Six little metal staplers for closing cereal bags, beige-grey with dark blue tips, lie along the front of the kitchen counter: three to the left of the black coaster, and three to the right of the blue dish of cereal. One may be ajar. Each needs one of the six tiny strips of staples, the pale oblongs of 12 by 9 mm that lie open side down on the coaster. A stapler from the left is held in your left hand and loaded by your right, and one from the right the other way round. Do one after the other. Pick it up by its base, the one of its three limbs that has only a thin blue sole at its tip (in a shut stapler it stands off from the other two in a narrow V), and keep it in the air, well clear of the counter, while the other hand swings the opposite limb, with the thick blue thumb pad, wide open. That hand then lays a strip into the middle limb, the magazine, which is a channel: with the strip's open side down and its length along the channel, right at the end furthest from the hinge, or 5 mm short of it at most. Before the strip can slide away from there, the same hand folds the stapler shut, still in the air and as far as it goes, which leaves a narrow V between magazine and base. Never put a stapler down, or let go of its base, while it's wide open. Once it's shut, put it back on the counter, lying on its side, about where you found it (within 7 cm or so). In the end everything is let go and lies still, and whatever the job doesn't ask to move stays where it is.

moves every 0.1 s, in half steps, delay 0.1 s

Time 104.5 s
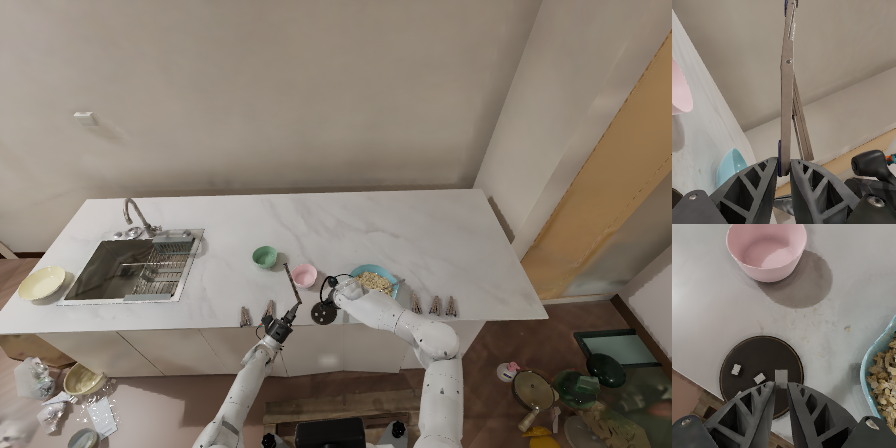C546 R492783421473585545586500551008e566710340 L463778415555476580518410461007e418760293

R493430492 L531502505
R489436494502504501500 L536504505
R489456494 L547504509
R488476489502504501500 L560506511
R488484489500504500500 L563504508
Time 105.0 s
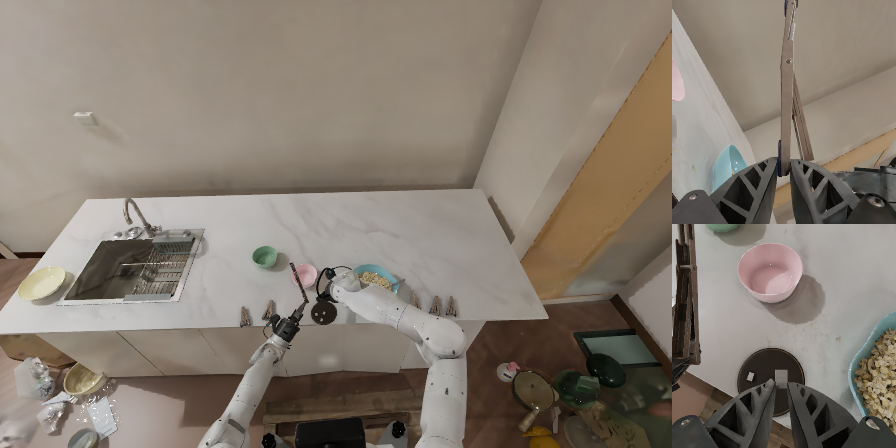C546 R490770420475585547588500547008e567705340 L472779417554475580518410461007e422761294

R492490494 L536504505
R491500495502502501500 L527502505
R492510494 L529504506
R491514491500502500500e495492502 L534502504
R495512493e495490502 L525504504
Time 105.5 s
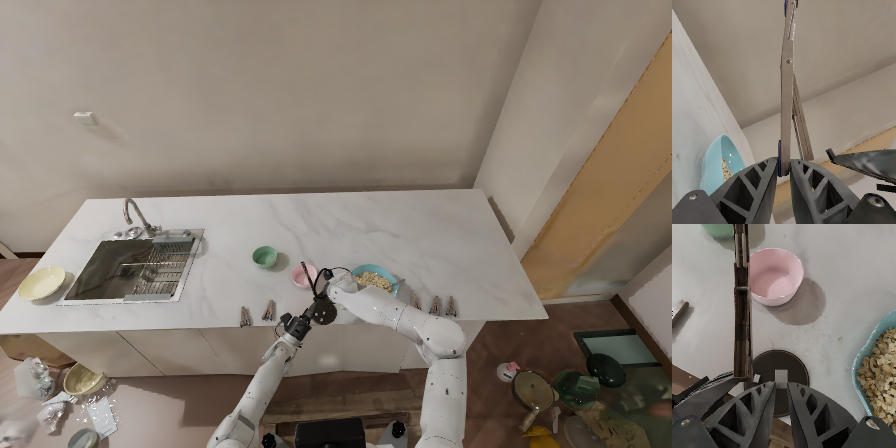C546 R489769418476584548590501544008e567705340 L481779418554475580517410461007e428761297

R495504497 L520502504
R495504497500502500500 L519502503
R496508495 L517502502
R494508495 L516502504
R494508495 L516502504
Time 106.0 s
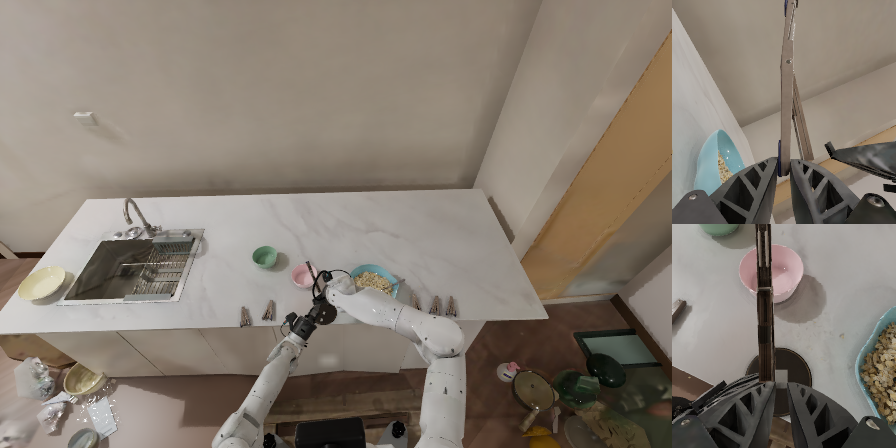C546 R488770418477584549591500543008e566704340 L486780419554475580517410461007e430762298

R496508495 L512502502
R497506496 L506502501
R499506497
R499504497
R499504497
R499504497
hold
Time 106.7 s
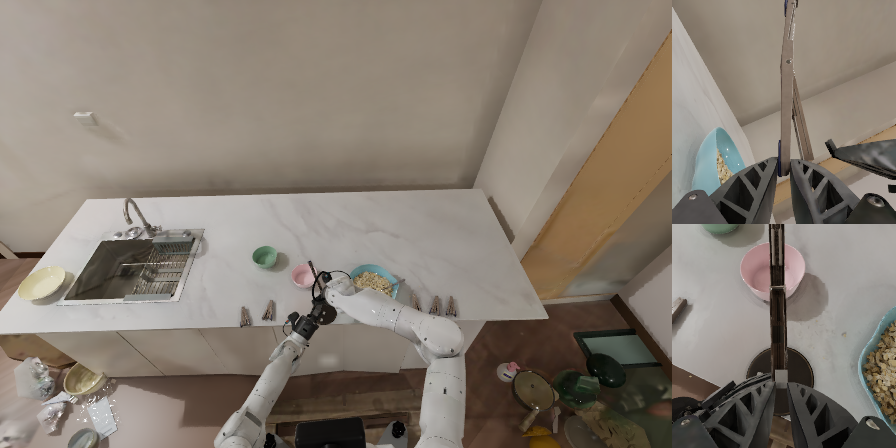C546 R487771417477584549590500543008e566704340 L487780419555476580517410461007e432761299

hold
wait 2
R492504507
R487510511
R489512512499500497500
R495512506
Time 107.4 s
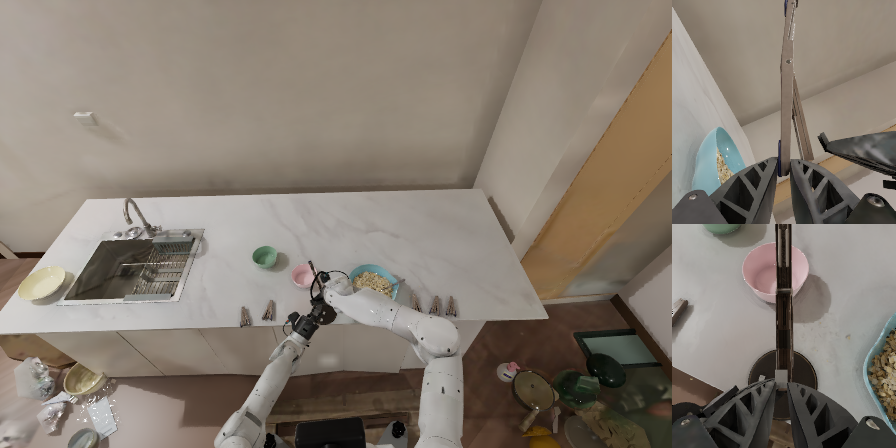C546 R486772418477584548590500543008e564705341 L488780419555476580518410461007e432761299

R498510504
R501508503
R504506502
R505504503
R508504502
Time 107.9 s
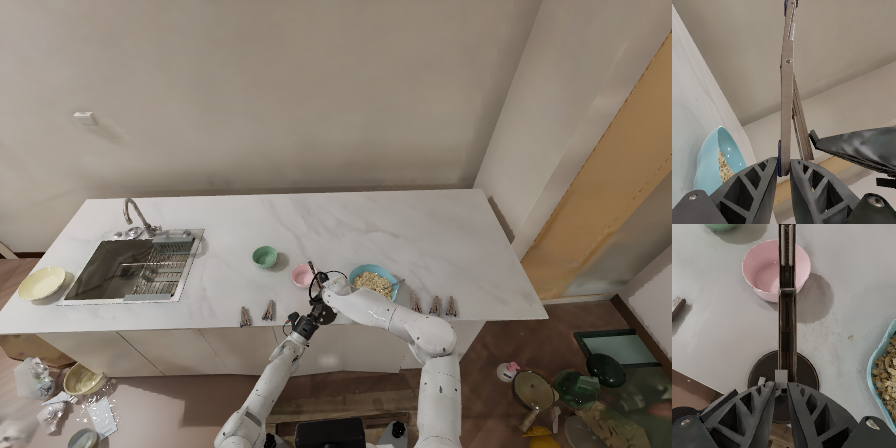C546 R485774419477585548590500543008e562705341 L487780420555476580518410461007e432761299

R510504503
R512504504
R508504502
R504506500
R504506500
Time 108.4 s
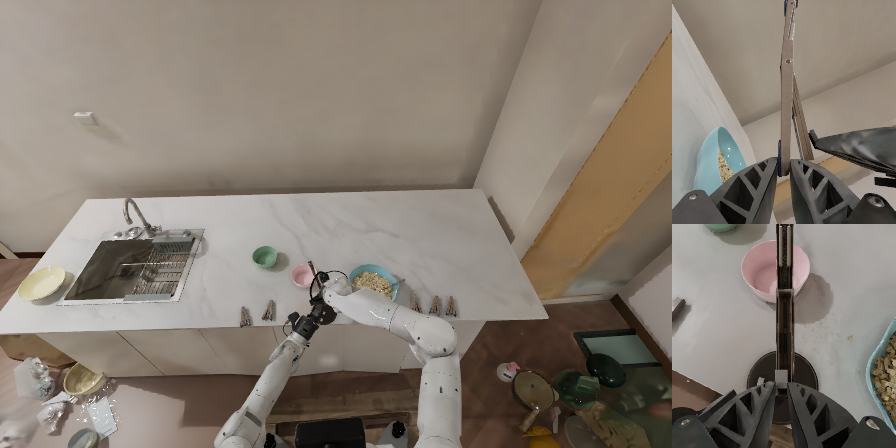C546 R485774419477584548590500543008e563705341 L488780420555476580518410461007e432761299

R504504500
R504504500
R504504500
R504504500
R504504500
R504504502
R504504502
hold
hold
hold
R503500499
hold
hold
R501498498
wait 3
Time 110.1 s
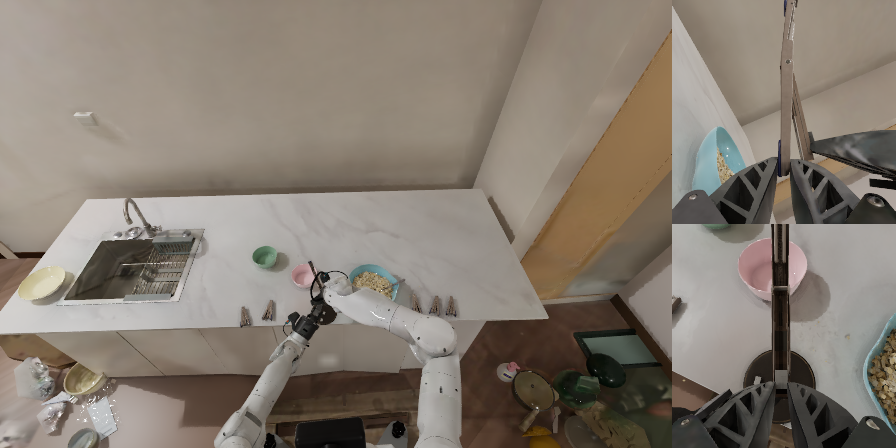C546 R486775419478585548590499543008e563706341 L488780419555476580518410461007e432761299

hold
R498498499500498500505
R497496501500498500505
R499496502
R499496502
R501488498
R502478496
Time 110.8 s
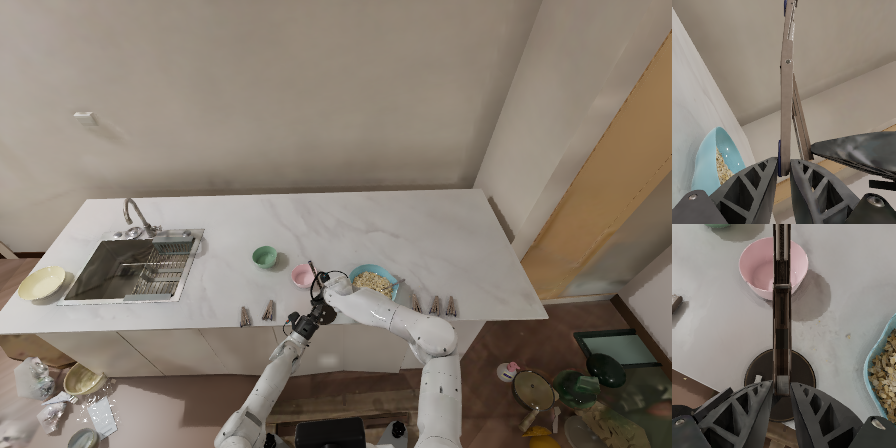C546 R486774419478585548590499543011e563705341 L488780419555476580518410460007e432761299

R501468498500500500520
R500464500502500501520
R499474502501500503511
R500488500
R500496500
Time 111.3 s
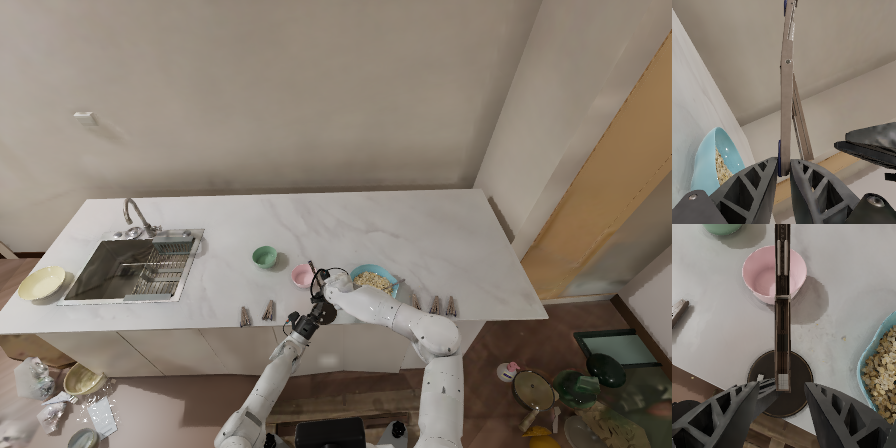C546 R487769418477585548590500544031e564703341 L488779420555475580518410460007e432761299

R499496502
R497496501
R497496501
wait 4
R489490526506500501500
R475480552513500505500
R472478553512500507500
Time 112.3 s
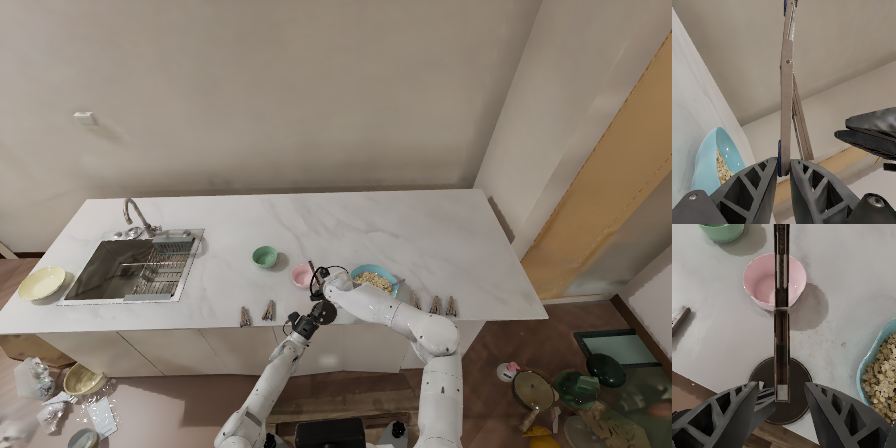C546 R485767422476583550590500544031e562703341 L488780420555476580518410461007e432761299

R473480551511500506500
R471480559515502506500
R472482553513502505500
R471488550513500505500
R469488558519500508500
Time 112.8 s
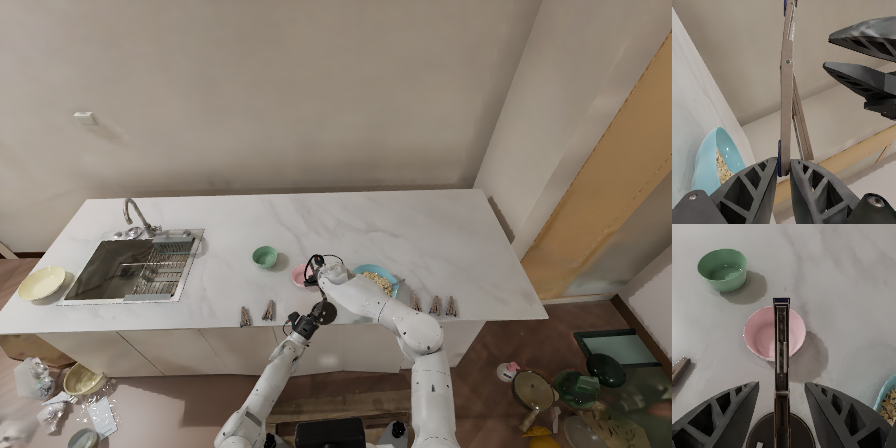C546 R478761436472575560590500543031e553703342 L488780420555476580518410461007e432761299

R473492551516500508500
R476502546520500508500
R476506551526500511500
R479524536512500507500
R487532525
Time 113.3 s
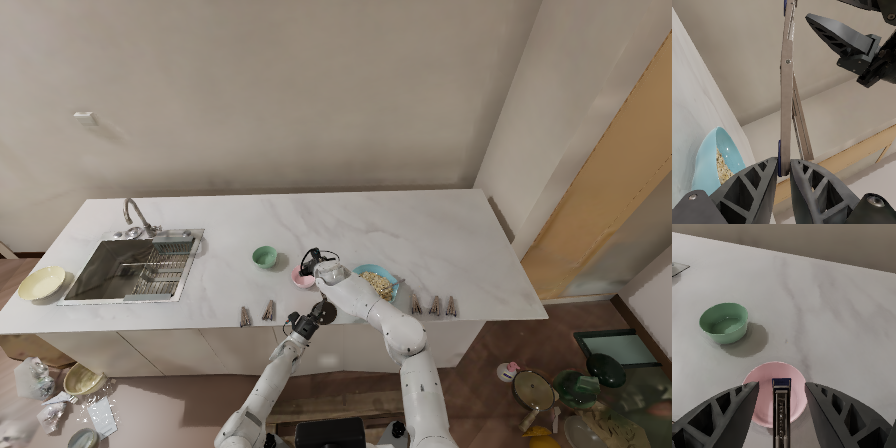C546 R471758450465559572590500543031e544707342 L488780420555476580518410461007e432761299

R488522514
R492516507
R495510504501500498479
R499508502501500498479
R498506499501500498488
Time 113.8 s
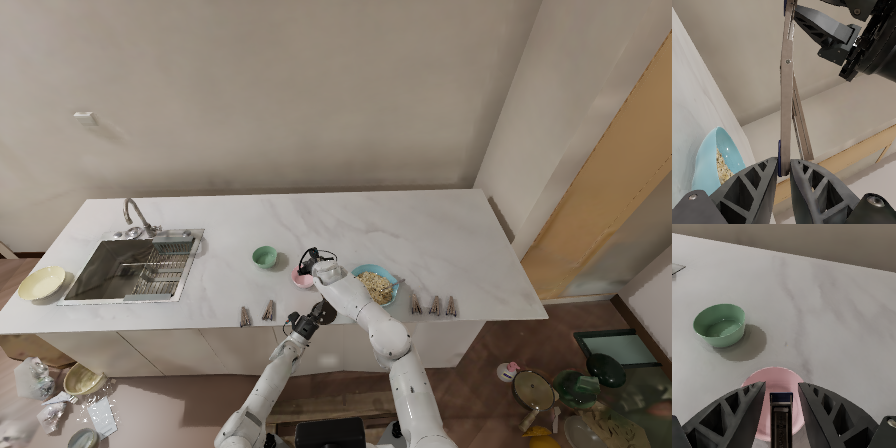C546 R469762453465559573590500543019e536709341 L488780420555476580518410461007e432761299

R500506500500500500495
R505484487496500498495
R511464474493500496495
R518454466491498495505
R524458463491498495500 L499496502
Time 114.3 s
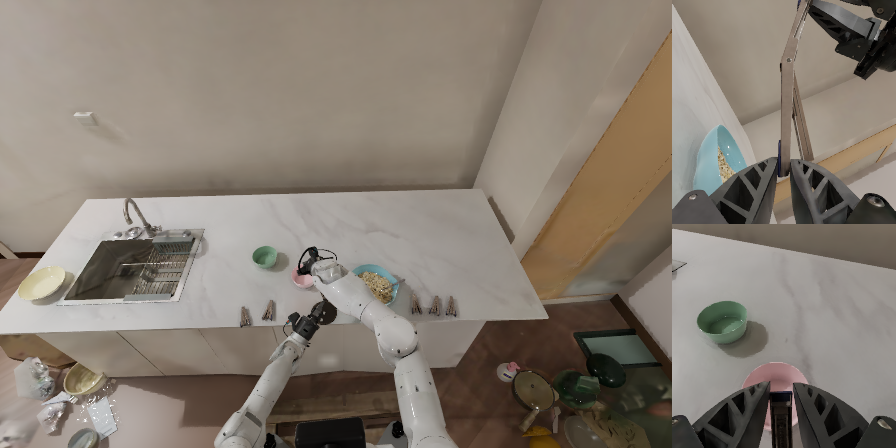C546 R470758450467562571590500543015e540707342 L488780419555476580518410461008e432761299

R528466456489500494500e563490501 L499496502
R530474452489500494500e561498500 L499496502
R530488451490500497500
R532498447489500494500
R533508445489500494500
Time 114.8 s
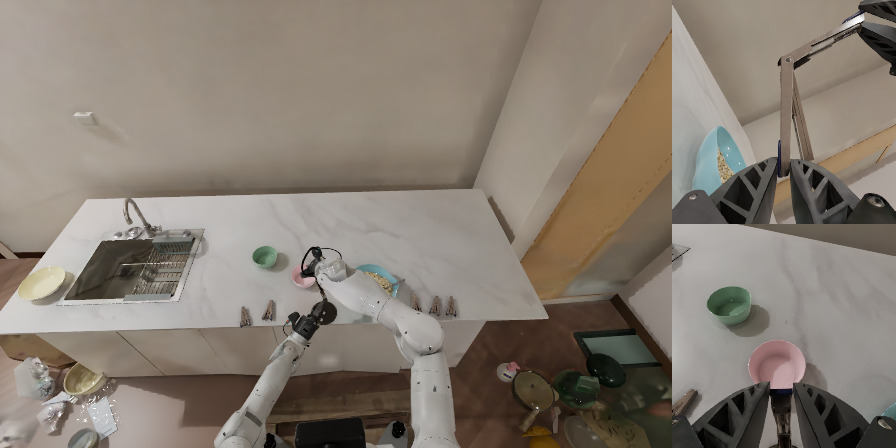C546 R476750438469569565590500543016e554703342 L488780419555476580518410461008e432761299

R532514444489498494500
R531524446489498494500
R529532450489500494500
R527542453487500495500
R525548457487500495500
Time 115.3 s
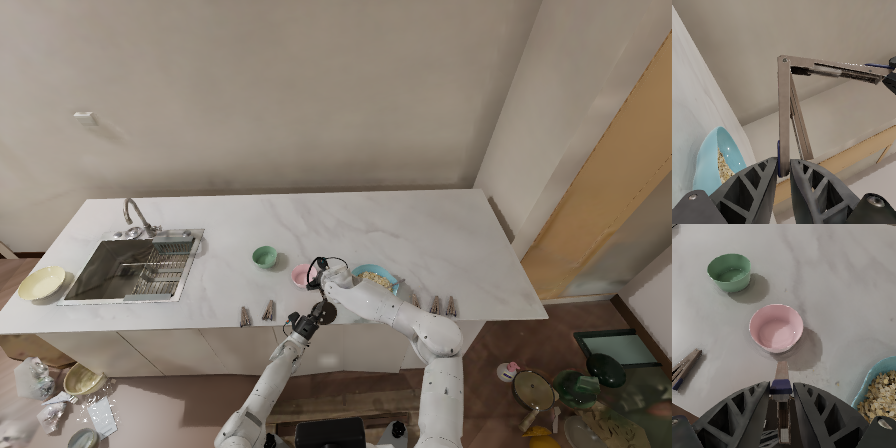C546 R483754425472576559590499543016e565703341 L488780420555476580518410461008e432761299

R521556464489500494500
R519558469489500494500
R513542480493500496500
R508538489493500496500
R506538492493500496500
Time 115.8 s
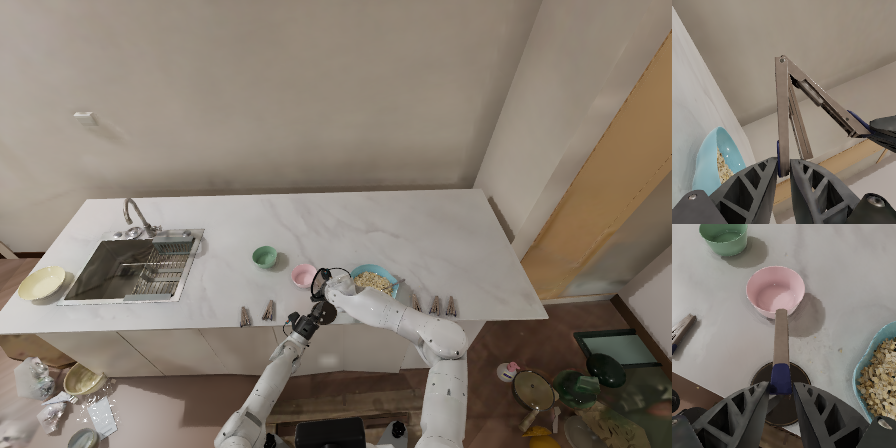C546 R486764418475581553590499544016e568706340 L488780420554476580518410461008e432761299

R505538491495502497500
R504530493495502497500
R503526495
R501522498
R501522498496500498500
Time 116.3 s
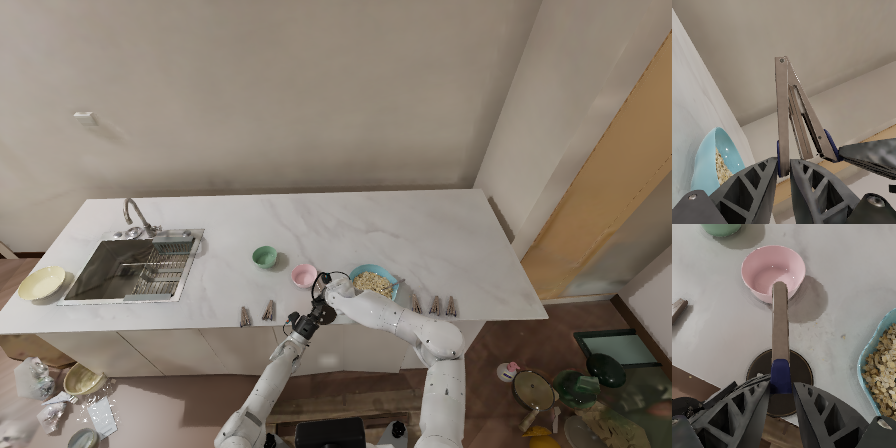C546 R487771417477583550590499543015e567708340 L488780420555476580518410461008e432761299

R501522498
R502524496496500498500
R504524497 L503496499
R504520497 L503492499
R505516496e497494501 L504490500
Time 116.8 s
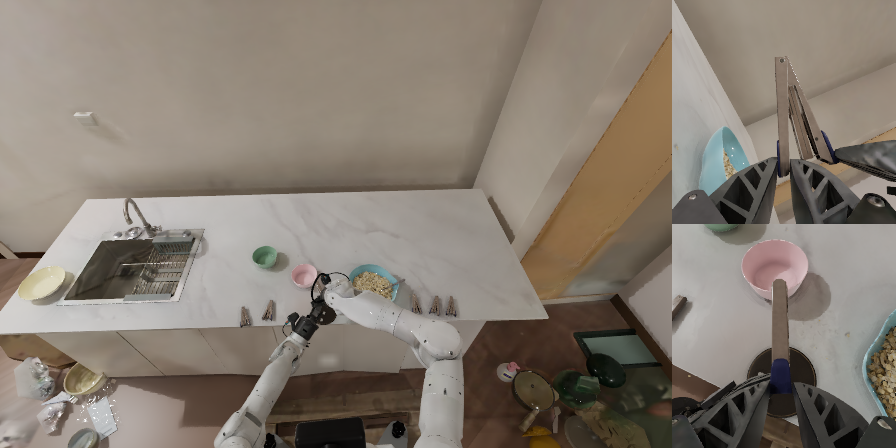C546 R486773417477584549590500543015e566709340 L487781420554477581519409462008e432761299

R506516497e497494501 L505488498
R506512497 L504486500
R506512497 L504486500
R506512497 L504486500
R506512497 L504486500
R506512497 L504486500
R508504493 L504486500
R510496489 L504486500
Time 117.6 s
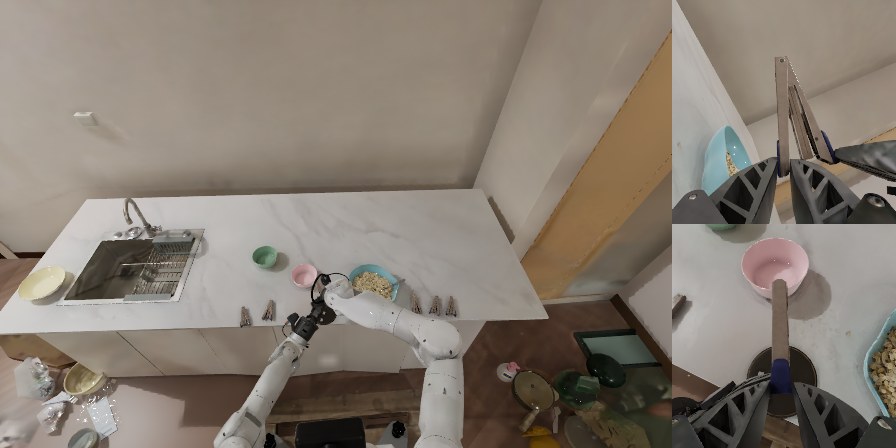C546 R487773417477584549590500543015e566708340 L487782419554477581519409462008e431761299

R511492488496500498514 L504488502
R510492485496500498509 L501496503
R509478482498500499505 L496504503
R507458486 L494520499
R535466494502502501491 L491518500494498511494
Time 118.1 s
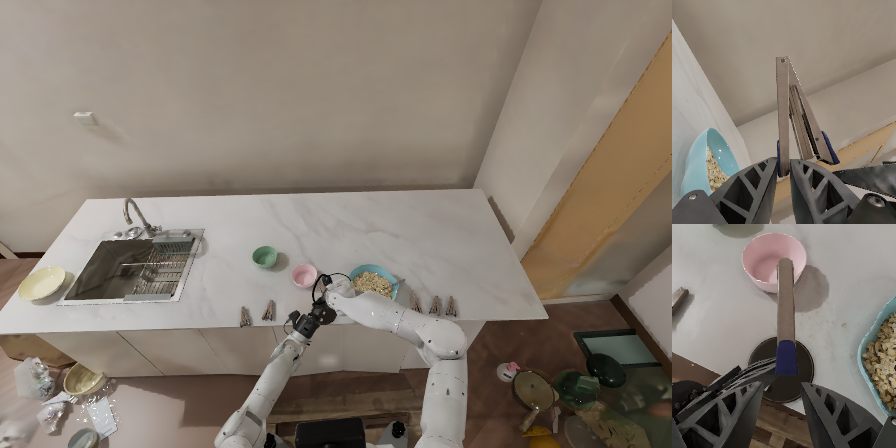C546 R488770413478585547590500543025e569706339 L489778419555474579517410459008e431761299

R563482497502504501491 L491512500493498517494
R574492501500508500494 L495502497494498515494
R575494499500508500500 L497502494494500515494
R576496497500506500500 L494502495493500517494
R573496498500506500500 L491502495493500514494
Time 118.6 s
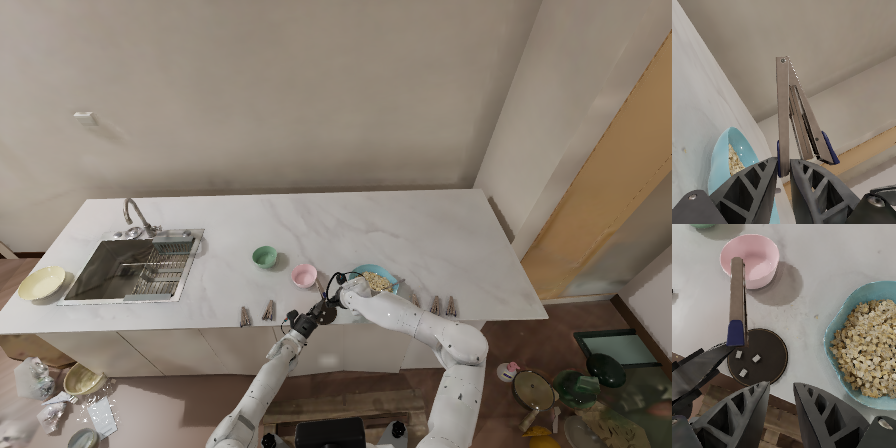C546 R502766412479585548592500540016e580704335 L486780420556486582529411465008e426761296

R575498499501508498500 L494500495493500514494
R579500496501508498500 L491504495493498517494
R574502496500506500500 L491502495494500515494
R574504496500506500500 L489502494494500515494
R577506495500508500500 L485502494493498517494
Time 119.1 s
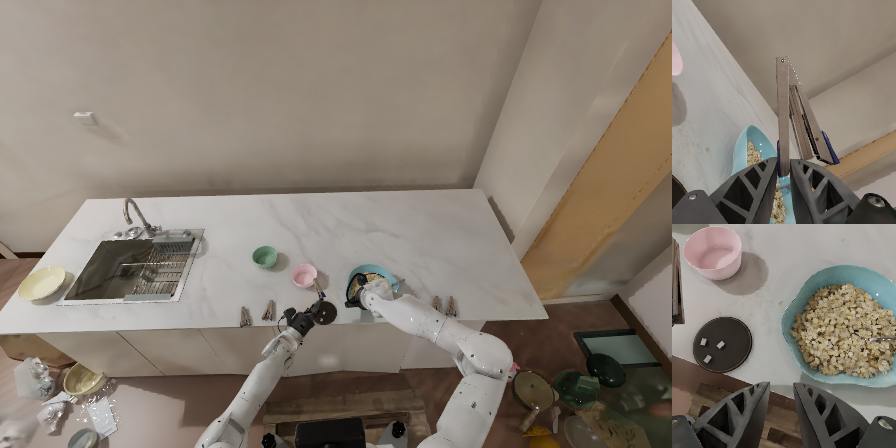C546 R520766411482585550594500535016e592704328 L484780419555498583541414471008e419760294

R574508496500508500500 L487500495494498515494
R575512494500508500500 L487502495493500517494
R576514493498506499500 L482504495491500518494
R573514493498506499500 L481498497493498517494
R573514495501508498500 L480498499493498517494
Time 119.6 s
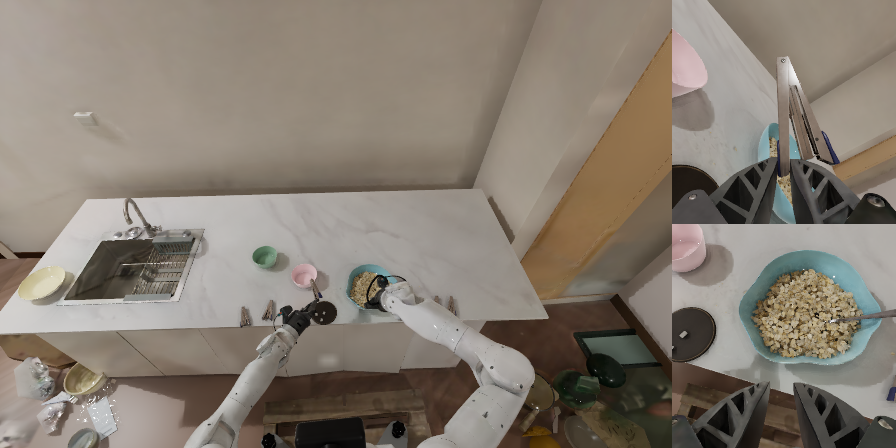C546 R537767410484585551595500530016e601704319 L479780419553512584554419478008e413757293

R576518493501508498500 L477498497491500518494
R572520492498508499500 L477498497492498519494
R573522493498508499500 L474496498492498519494e486492497
R574524496500508500500 L472498497489498521494
R574524496500508500500 L466496500490496519494
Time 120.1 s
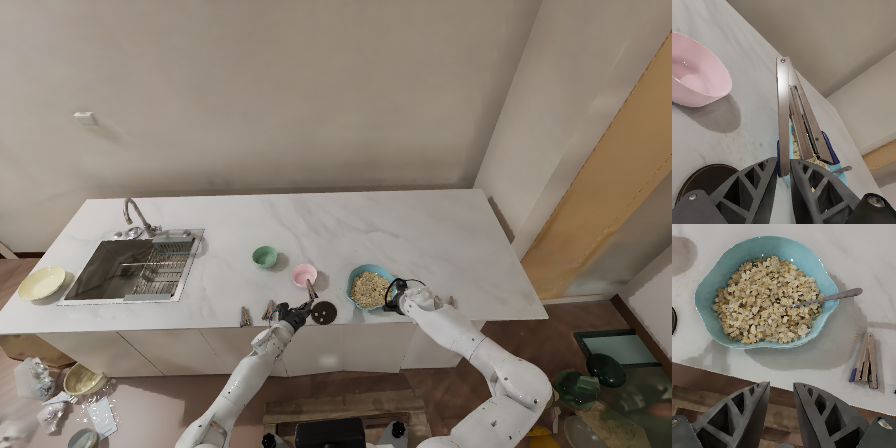C546 R554771409487585552597500525016e607704311 L473780418548528583567427485008e409754293

R573526495498510499500 L469498499491498522494
R574530496498510499500 L462502498487498525494
R561526496500508500500 L470502498490500519494
R558530497500508500500 L467508498489498521494
R562536499498508499500 L459520497482498529494
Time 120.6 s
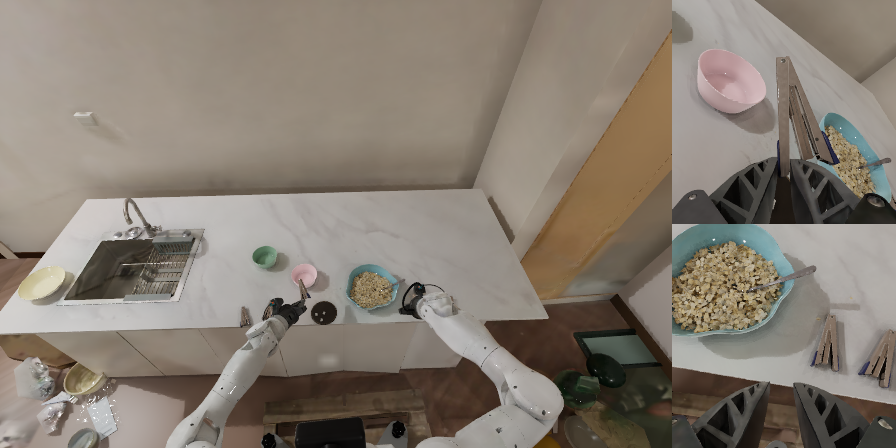C546 R569777409490584553598500519016e610705305 L465781418539545580580441494008e405750294

R562540499498510499500 L458522498481498531494
R552540500500510500500 L459524501481498531494
R538540500498508499500 L462536500481500531494
R534538500498508499500 L468538501481500531494
R521534502500506500500 L471548499479500532494
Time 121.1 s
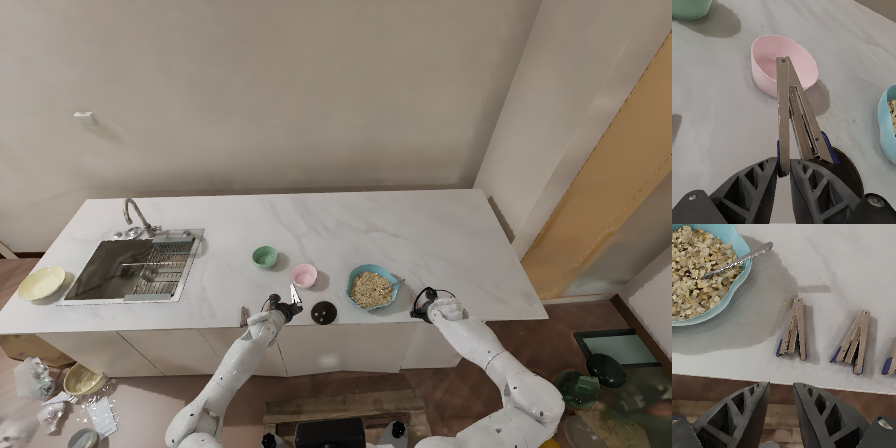C546 R581786409494585553599500512016e611707304 L454788417523567571594465503008e405746300

R517534502498506499500 L477552501480500530494
R510530503 L481558501480500530494e537500533
R505524503500504500500 L487556500482500526494
R502518501 L494540499486500518494
R501514498 L494532499492500511494
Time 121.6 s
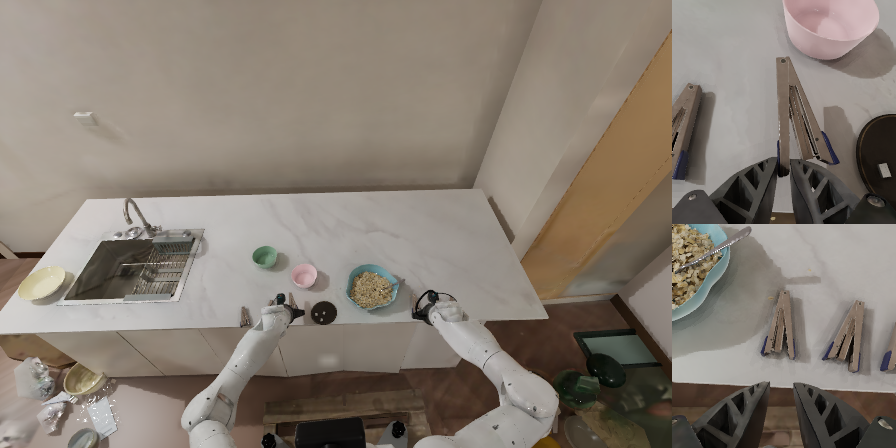C546 R584792410496584553600500508016e610708306 L450801417505581558599490507008e413745308

R503508499 L496530500495502509494
R503506499 L496530498496502507494
R503506499 L496524498495500504494
R501506498 L498520499
R501506498 L500518500498500504494e502490510
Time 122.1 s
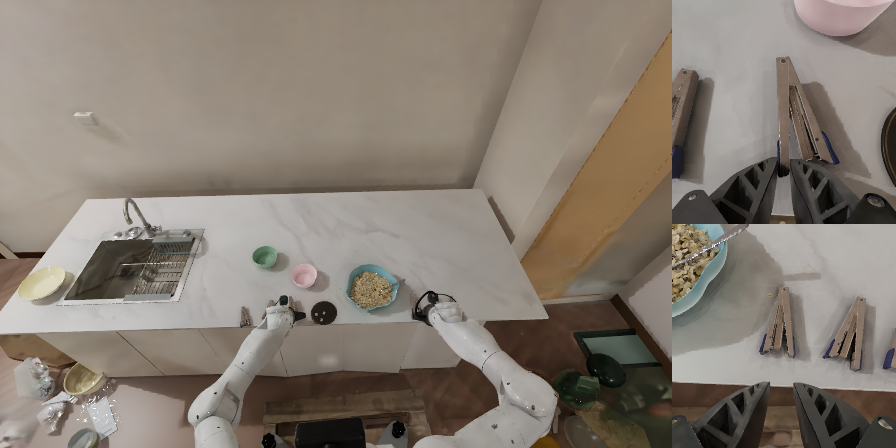C546 R584793410496585553600500507016e610709306 L449807417500584555600496506008e416745311

R502506501 L498518499497500505494e501488512
R502504501 L493516501496502507494
R503504499498502499500 L493516501
R501504498 L498510499
L498504499
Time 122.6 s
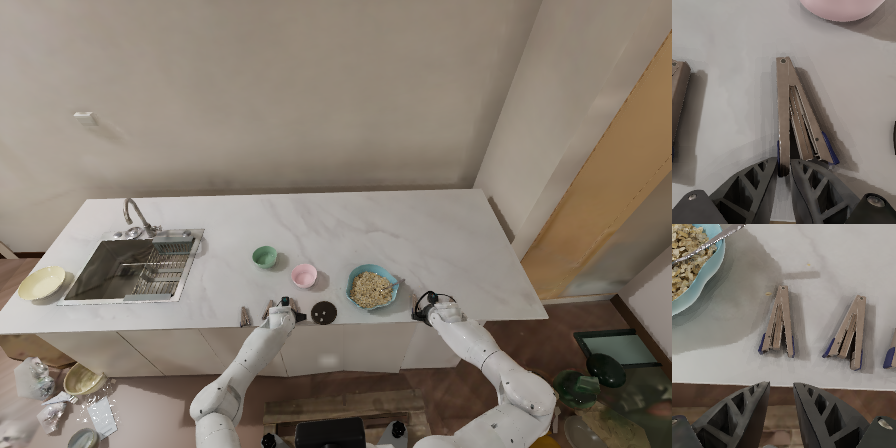C546 R584794410496585553600500507016e610709306 L449811417498585553600498506008e417743312

hold
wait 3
L498502499499500502514
L499502497499500502508
L499484488500500500505
L500468478
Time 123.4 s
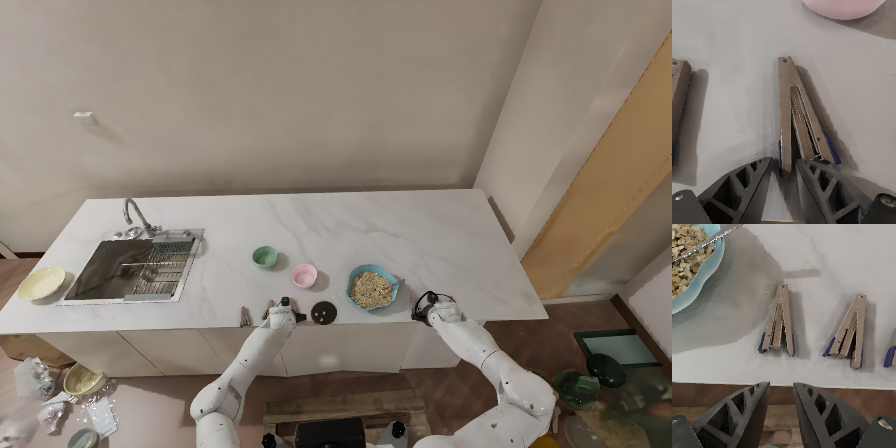C546 R584794410497585553600500506016e609709306 L449811416498585553600499506016e416743312

L500450470
L502442462
L502462479
L501488494e489492499
Le495492502
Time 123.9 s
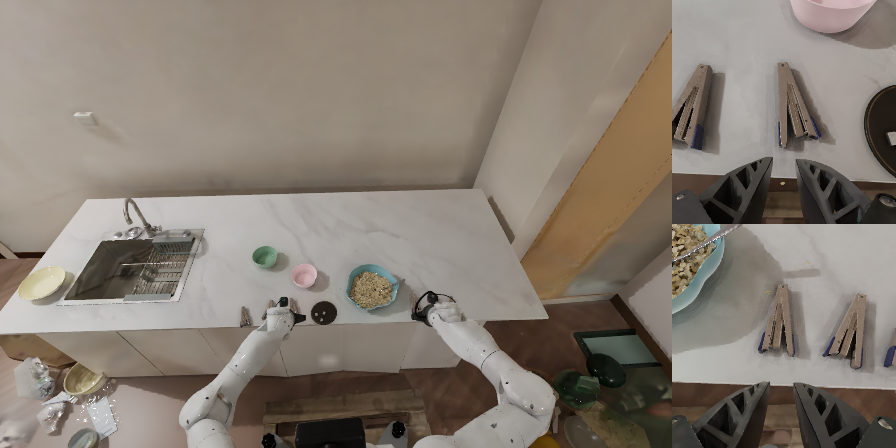C546 R584794410497585553600500506016e609709307 L450801410498585553600498506016e411743308

L496498500
hold
hold
R505516516500494500500
R510528528500490500500
R511530526501492498500
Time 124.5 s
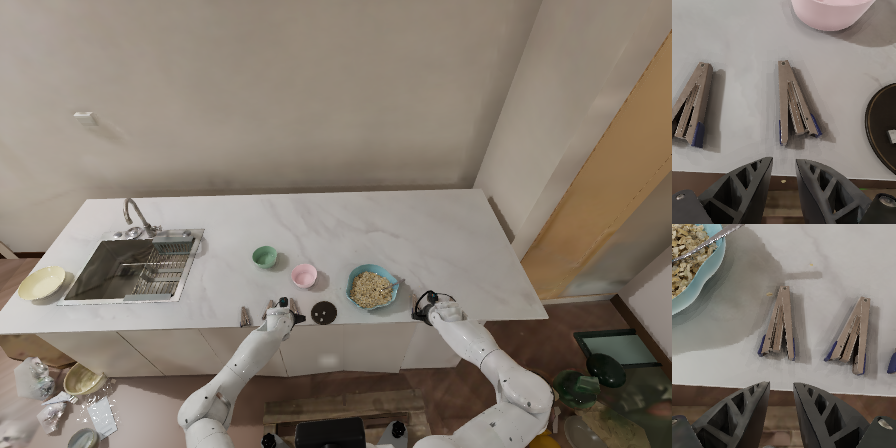C546 R585796412495585553600501509016e609710308 L450801410498585553600499506016e410743308

R505526521
R501522516
R500518513500496500500
R499516511
R502514510
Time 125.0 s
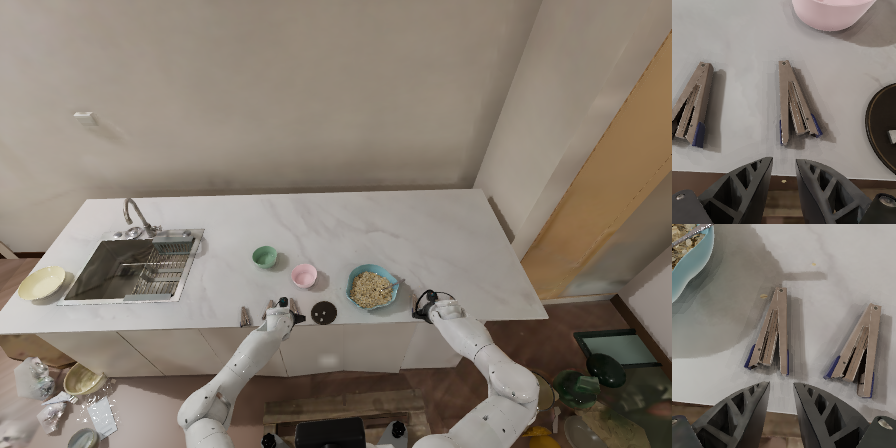C546 R586801417493585553599500513016e605712313 L450801410498585553600499506016e410743308

R500512509
R500512509501498498500
R500512509
R499508506
R499504502
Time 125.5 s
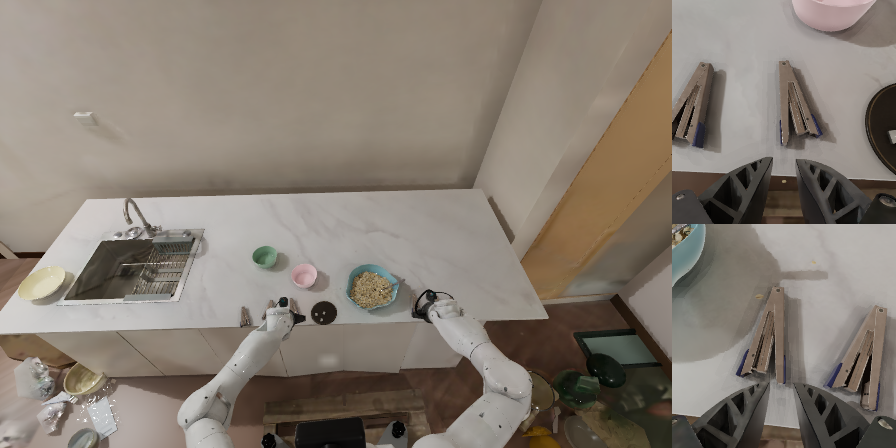C546 R586804419493585553599500513016e603714315 L450801410498585553600499506016e410743308

hold
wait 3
R501514503
R500524504
R499524502
R495520504
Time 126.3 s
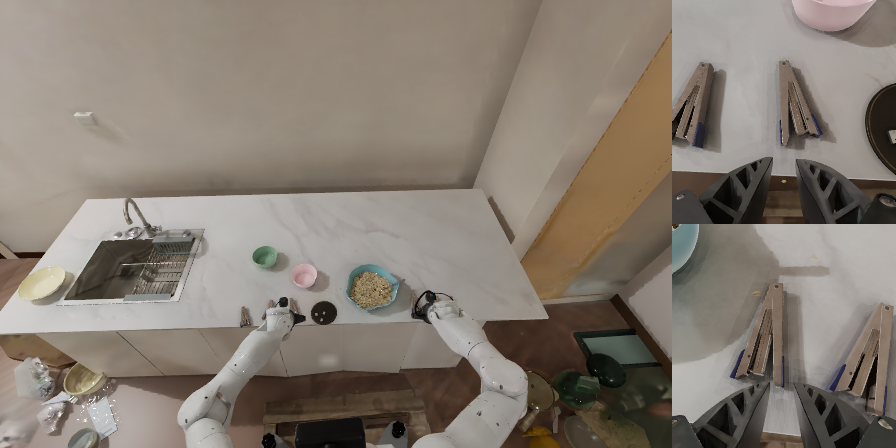C546 R587807420493584553599500514016e601715316 L450801410498585553600499506016e410743308

R497516505
R499516506
R500510504
R499506506
R498502508
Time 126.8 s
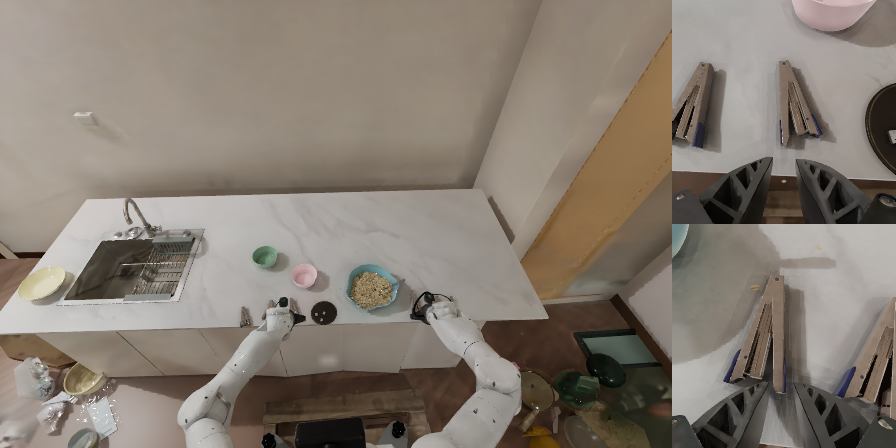C546 R586811421493585553599500514016e599717318 L450801410498585553600499506016e410743308

R497500510500498500494
R497500510500498500494
R498500508498500499488
R499498506498500499490
R498498504500500500494
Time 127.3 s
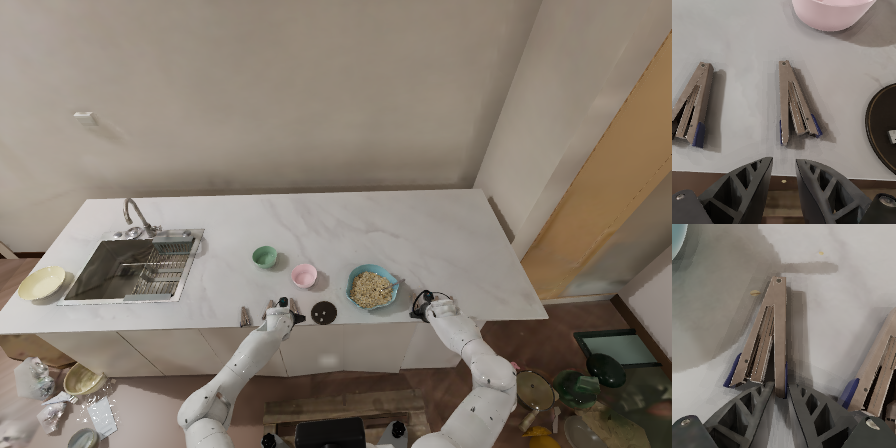C546 R586811423493585552599500514008e598717320 L450801410498585553600499506016e410743308

R499498502500500500494
R500498500500500500494
hold
R499460502503500511494 L503470499500502500515
R497422501508502520494 L507440499500504500515
R491408504513504527494 L515426506502508501509
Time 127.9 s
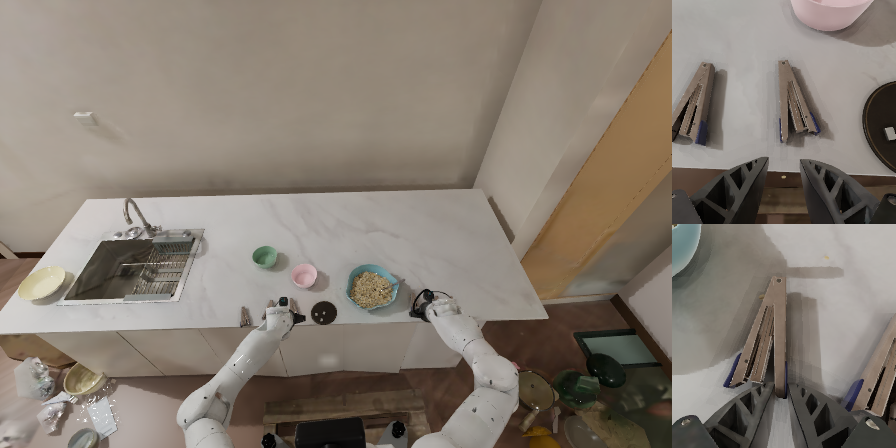C546 R585807422488584553599504515008e599716318 L450798409498585552600499505025e410741309

R477418501514502534494 L519430503502510501500
R454430498514502537494 L526436502503510499500e489466517
R440438498514502537494 L529438501503510499500e488460519
R432456496511498531494 L527448501501510503500
R437470494509498525494 L527458501502508501500
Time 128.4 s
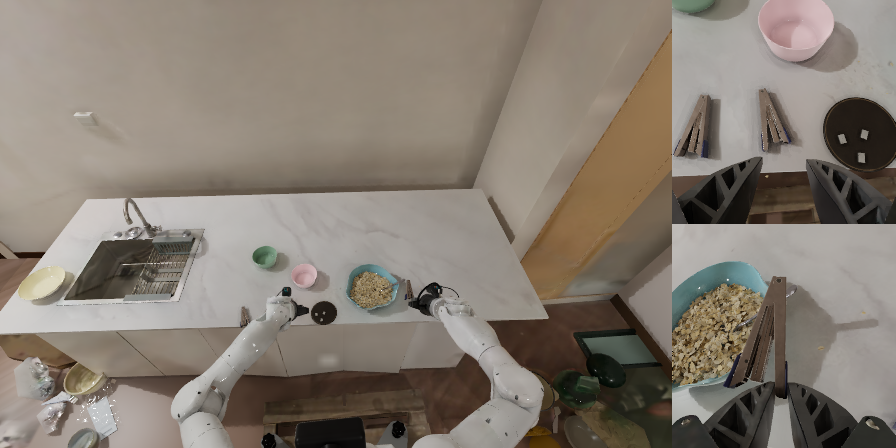C546 R573788423465570563593532516008e606712311 L456781409503585553600499497030e408735312

R437474496508500524494e505516487 L530466500502508501500
R435480495507500522494e503520490 L530470500500508500500e498468517
R430492491505498521494 L531470501501508498500e497462519
R431494489505498521494 L521470502502506501500
R427488493507498522494 L527476501502506501500
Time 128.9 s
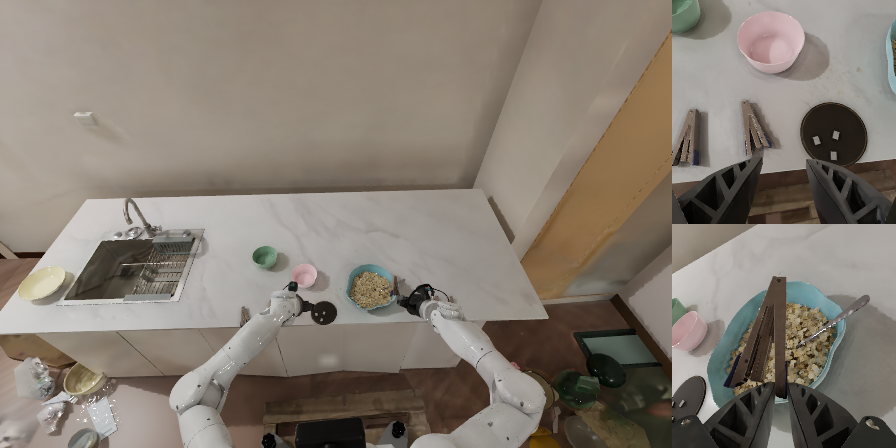C546 R557781423452556568585549519008e607715309 L462773409506585553600499491030e408729316

R424492494505496521494 L531478501500508500500
R424494494505496521494 L532480499500508500500e503470515
R423496496505496521494 L527480501502506501500e501464516
R421500495505496521494 L522480500501506503500
R421500495505498521494 L525482500500506500500
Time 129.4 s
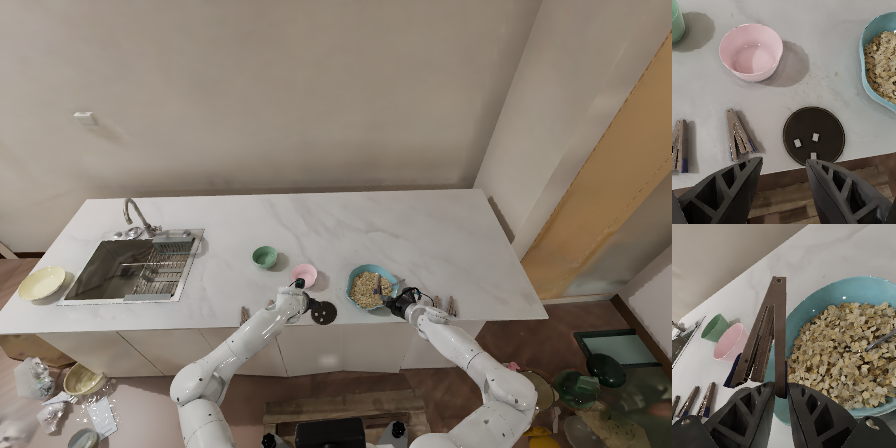C546 R539778423442542569574563524008e604719311 L469768409508585553599499485030e409723319

R421502492505496521494 L529484501500506500500
R420504494505496521494e474542511 L527488501500506500500e509474514
R423506496503498520494e472546510 L529488501500506500500e506470514
R423514491502496522494 L523488503501506503500
R423512491504496522494 L528488503500508500500
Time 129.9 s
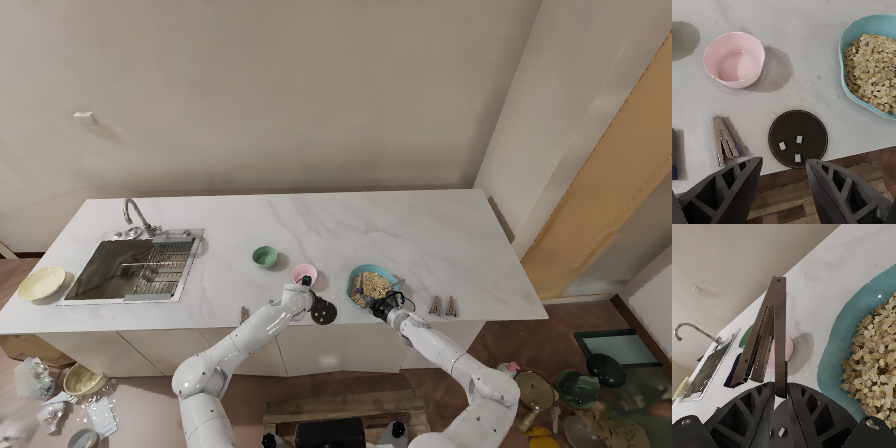C546 R520777422434527570561573530008e598727314 L475764409511585552598500481030e411719322

R425508497504498522494 L530492502500508500500
R423506496503496524494 L528494503500508500500
R423506496505496525494 L528496503500508500500e510474512
R432506496504498522494 L524496506500506500500e508470511
R455508495502498514494 L513496505
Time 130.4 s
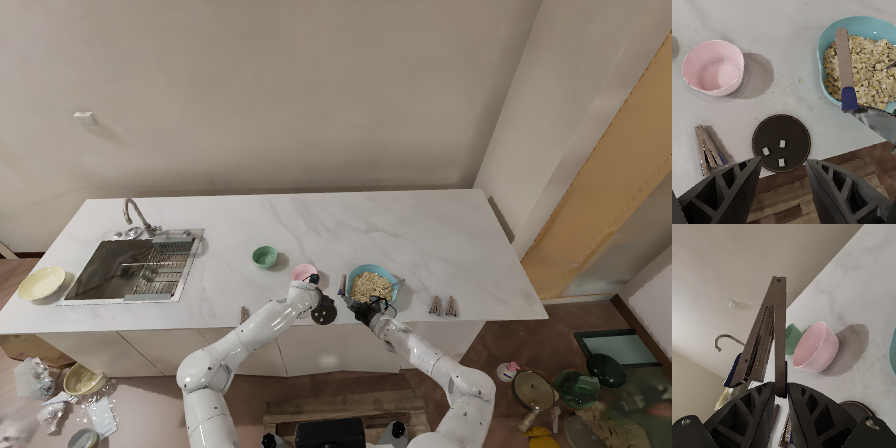C546 R502778422428509569544583535008e588737318 L482763409514585551597499474030e414716325

R465504498501498516494e467532498 L514500503500504500500
R470502502503500520494e462534498 L514504503500506500500
R466510496502498517494 L514504503500506500500e505480507
R471510496501498512494 L512504504e503474506
R478502500502500510494 L506500505501502503500
